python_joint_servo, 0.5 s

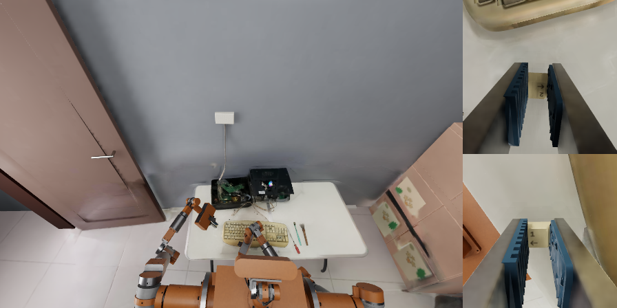R joints 123 -110 -121 -66 3 105 -31, 341 9 26, -1 0 -100, 92 -40 -1, 13. L joints -119 -79 120 -69 -56 85 87, 507 223 28, -14 -54 -83, -95 31 -4, 13. Camera -105 76 1374, 70 3 -71, 5 -100 0
right.servo_j([2.154, -1.912, -2.106, -1.154, 0.046, 1.828, -0.533])
right.gripper.move(0.013)
left.servo_j([-2.073, -1.385, 2.087, -1.197, -0.975, 1.487, 1.526])
left.gripper.move(0.013)

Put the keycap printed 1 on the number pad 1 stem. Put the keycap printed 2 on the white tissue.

right.servo_j([2.234, -1.771, -2.052, -1.328, 0.153, 2.008, -0.767])
right.gripper.move(0.008)
left.servo_j([-1.985, -1.449, 2.260, -1.634, -0.695, 1.656, 0.965])
left.gripper.move(0.007)
